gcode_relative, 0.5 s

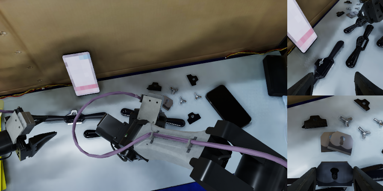R 356 -33 44, 63 -46 -63, -50 -86 14, 43. L 354 269 111, 36 -82 -44, -92 -40 1, 49. Camera 112 50 739, 41 -8 -91, -19 -98 0

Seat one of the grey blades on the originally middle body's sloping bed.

T1 G91 G1 X0.7 Y0.1 Z-3.3 A0.2 B0.1 C0.0 S37.8
